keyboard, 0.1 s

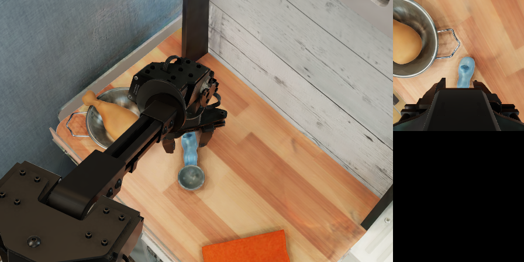R -15 721 348, -5 100 4, 98 5 21, 31. Camera 774, 0 90 44, 100 0 0

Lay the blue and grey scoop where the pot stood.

> f2 e1 x1
